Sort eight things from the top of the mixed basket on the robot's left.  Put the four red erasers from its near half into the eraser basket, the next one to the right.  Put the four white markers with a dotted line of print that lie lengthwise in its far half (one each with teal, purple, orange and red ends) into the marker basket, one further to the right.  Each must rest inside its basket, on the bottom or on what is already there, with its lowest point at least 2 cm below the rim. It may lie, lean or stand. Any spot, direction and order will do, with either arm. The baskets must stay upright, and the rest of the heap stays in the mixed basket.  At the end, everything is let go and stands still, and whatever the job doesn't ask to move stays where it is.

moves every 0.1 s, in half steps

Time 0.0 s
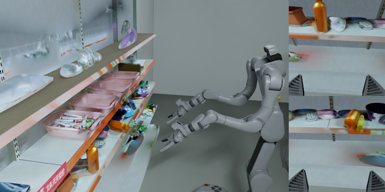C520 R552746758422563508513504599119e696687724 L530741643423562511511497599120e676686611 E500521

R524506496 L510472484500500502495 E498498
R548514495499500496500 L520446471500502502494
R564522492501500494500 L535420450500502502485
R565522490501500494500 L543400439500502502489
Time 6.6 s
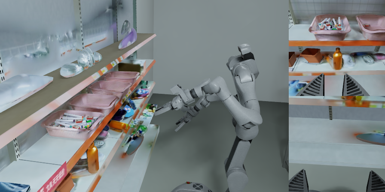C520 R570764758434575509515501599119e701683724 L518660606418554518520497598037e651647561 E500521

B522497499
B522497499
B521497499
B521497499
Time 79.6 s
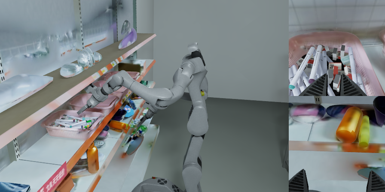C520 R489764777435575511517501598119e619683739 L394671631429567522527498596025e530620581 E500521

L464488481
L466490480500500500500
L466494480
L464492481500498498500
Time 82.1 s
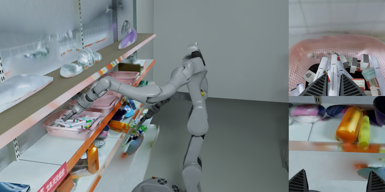C520 R489764777435575511517501598119e619683739 L374681624430568521527498596025e514619591 E500521

L500502498500500498476
L500504498500500498476
L502502498500500500490
L502504498500500500490
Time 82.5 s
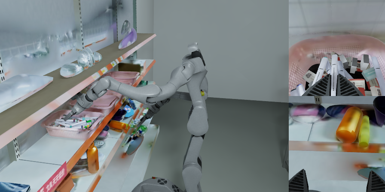C520 R489764777435575511517501598119e619683739 L373681624430568521527498596011e514618591 E500521

L502502498500498500490
L516490501
L534480506e528486478
L542482508500502502490e537488472
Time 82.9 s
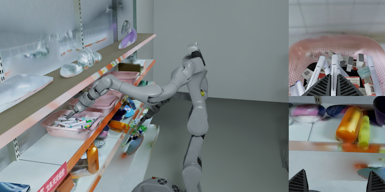C520 R489764777435575511517501598119e619683739 L378678626430568521527497596011e517618589 E500521

L541482510499504504490
L538490519501504504490
L539496521501502504490
L536500519501502504490
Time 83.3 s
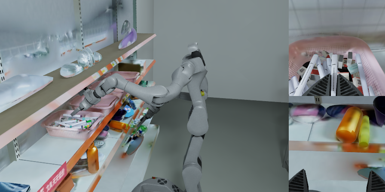C520 R489764777435575511517501598119e619683739 L385675630428565524529497596011e525617584 E500521

L538506519499502504490
L536502517499502504490
L536502519500504502490e530520488
L532500518500502502490e527530491
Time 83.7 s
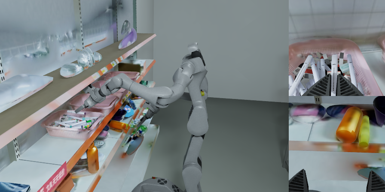C520 R489764777435575511517501598119e619683739 L391671634425562525531498595011e531617581 E500521

L539522523500502500490
L538516525
L532506518500502502490
L528500517e522538496
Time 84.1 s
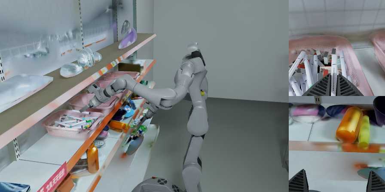C520 R489764777435575511517501598119e619683739 L397671638425560527532498595011e535620579 E500521

L527504515500502502490e518550498
L531514520
L528510519502504500490
L526500519
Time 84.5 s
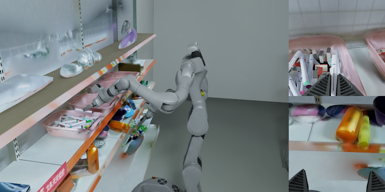C520 R489764777435575511517501598119e619683739 L402671641425559528534498594011e539626578 E500521

L526498519500502502490e516524497
L522488518501502504490e512522500
L520486518
L510492510
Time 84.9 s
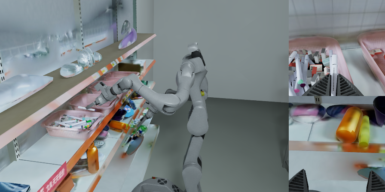C520 R489764777435575511517501598119e619683739 L406668644424558530535498594011e541628578 E500521

L503494505
L500496502
hold
hold
L506488531500508500490
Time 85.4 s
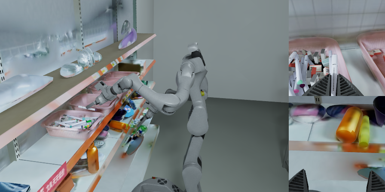C520 R489764777435575511517501598119e619683739 L406668646424558530536498593011e540628578 E500521

L510476561500516500490
L521480596500524502490
L529488615500530502490
L533494626500532502490
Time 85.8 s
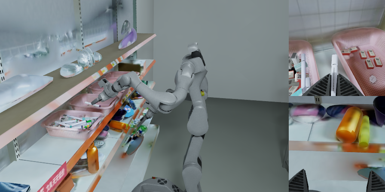C520 R489764777435575511517501598119e619683739 L411668663431559542550497587011e536626580 E500521

L530488629500532502490
L530488633500530502490
L528482631501524504490
L527482635501520504490
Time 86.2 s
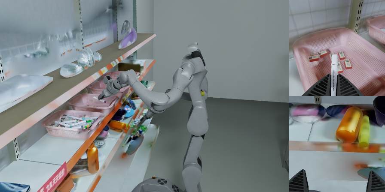C520 R489764777435575511517501598119e619683739 L419670692442560555567497574011e523630587 E500521

L525484636501518504490e431512552
L525482638501514504490e430506559
L523474636503510504490
L524476642503508504490
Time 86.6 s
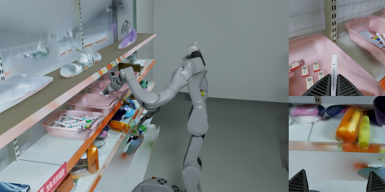C520 R489764777435575511517501598119e619683739 L425669719446560560573498568011e510633600 E500521

L526486642502506502490
L528488643e437500594
L528488641e442490597
L519476639
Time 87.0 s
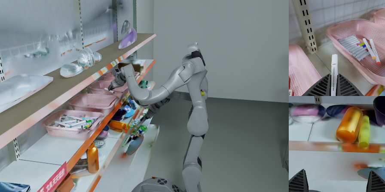C520 R489764777435575511517501598119e619683739 L430670746447560561575498567011e498635619 E500521

L522478642502502502490
L529484645
L526486642
L525488638
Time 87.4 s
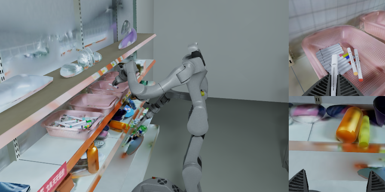C520 R489764777435575511517501598119e619683739 L435669774448560561575498566011e492633642 E500521

L524488632502502500490e493474609
L519490604
L514490581
L507494544
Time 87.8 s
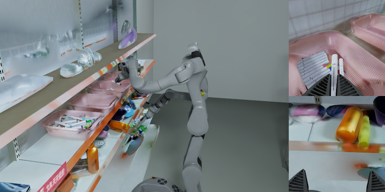C520 R489764777435575511517501598119e619683739 L439668792449560562576498565011e492629658 E500521

L501496516
L496498501
L496498501
L496498501
L496500501
hold
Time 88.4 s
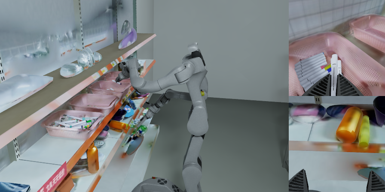C520 R489764777435575511517501598119e619683739 L439668794449559562576498565011e492629660 E500521

hold
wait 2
L485530505500488500490
L472558512498478498490
L469588518496470493490
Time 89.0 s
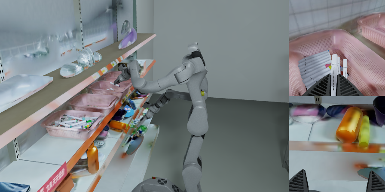C520 R489764777435575511517501598119e619683739 L434675795442560555568498573011e494631665 E500521

L462598522496464493490
L472586522497474495490
L482566522499488496490
L489538514
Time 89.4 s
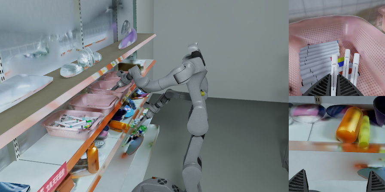C520 R489764777435575511517501598119e619683739 L428691798437563545556498583011e499632677 E500521

L495518505
L498504502500500500515
L500500502500500500515
L500498502500500500513
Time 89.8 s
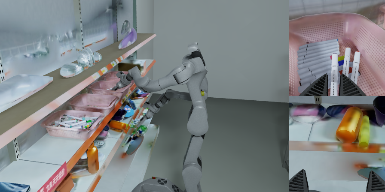C520 R489764777435575511517501598119e619683739 L428692799437563545556498583024e499632678 E500521

hold
hold
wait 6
L511472492500502500500
L522442486500504500500
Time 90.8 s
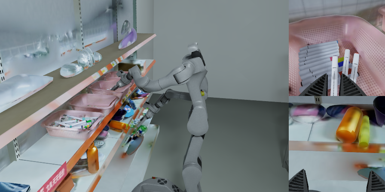C520 R489764777435575511517501598119e619683739 L429688798437563545557498582024e498632675 E500521

L540416474503516504500
L552402465505526507500
L528428417503522505500
L503458379501516504500e488540376
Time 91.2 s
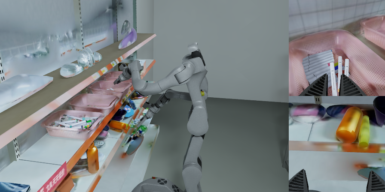C520 R489764777435575511517501598119e619683739 L436670788442558556568497573024e494635659 E500521

L478488358498508502500e499538370
L476512356498506498500
L467516354
L465518352498502500500
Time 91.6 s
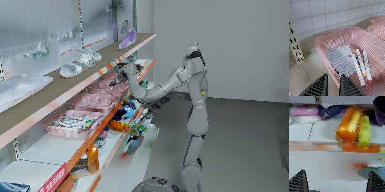C520 R489764777435575511517501598119e619683739 L430668760444558559571496570024e495639633 E500521

L469520353496504501500
L466518348e538468364
L464516348496500499500e548458370
L460510347
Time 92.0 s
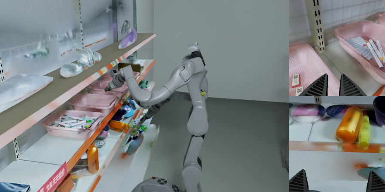C520 R489764777435575511517501598119e619683739 L424669732446558561573497568024e503633608 E500521

L462514347
L468518349
L470516349
L470516349496494499500
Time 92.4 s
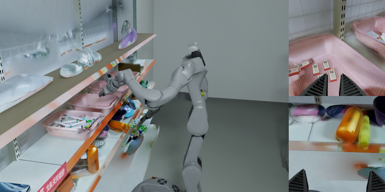C520 R489764777435575511517501598119e619683739 L418670708446558561573497568024e515626592 E500521

L468516347496490499500
L468514347498490498500
L471516351497488496500
L473518352495486497500e556478473
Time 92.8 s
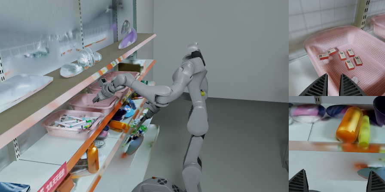C520 R489764777435575511517501598119e619683739 L410669675441558556568498573024e529615581 E500521

L478512376496488499500e543496481
L495536401496490493500
L496528417496492493500
L489512423497492496500e519504494
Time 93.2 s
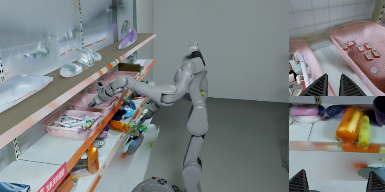C520 R489764777435575511517501598119e619683739 L407670656438560551563498578024e536613579 E500521

L485500423498492498500e515516495
L492514428501492494500
L481502412499490496500
L467486394498488498500
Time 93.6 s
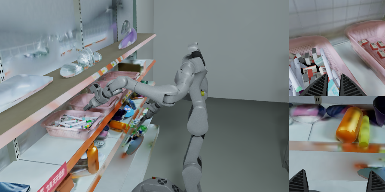C520 R489764777435575511517501598119e619683739 L403670639437562547558497582024e537613578 E500521

L462488400498488498500e488520502
L460492412498488498500e481534506
L469500445503492495500
L469496457502494498500
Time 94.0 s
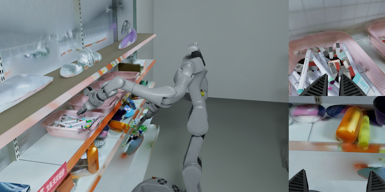C520 R489764777435575511517501598119e619683739 L396670623435564541552498585024e534616579 E500521

L466486462500494500500
L467490468e474516511
L470490471500496500500e474518511
L471496479502494500500
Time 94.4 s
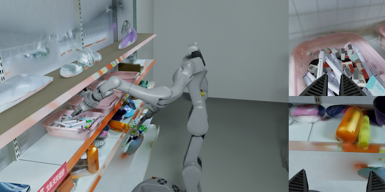C520 R489764777435575511517501598119e619683739 L390670616434564539549498587024e529618582 E500521

L471498475
L470498471500496498500
L474506471
L478518472500496500500
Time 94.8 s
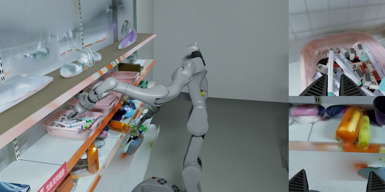C520 R489764777435575511517501598119e619683739 L385672610434565536547498588024e525617584 E500521

L488520482
L495506497
hold
hold
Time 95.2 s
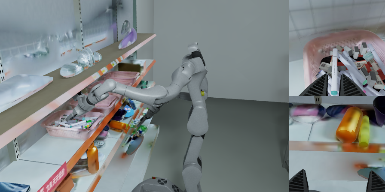C520 R489764777435575511517501598119e619683739 L384674608434566536546498589024e523618585 E500521

hold
L483504507
L467508517
L462514524
L466524523
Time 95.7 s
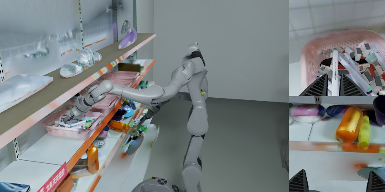C520 R489764777435575511517501598119e619683739 L379677611434566536546498589024e518619588 E500521

L475528517
L480520512
L485516509
L489516506
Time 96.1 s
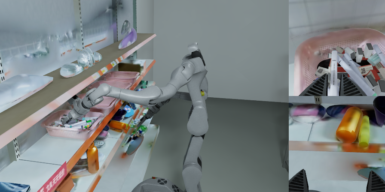C520 R489764777435575511517501598119e619683739 L375682613434566536546498589024e515621591 E500521

L493514504
L494508501
L496502501
L498500498
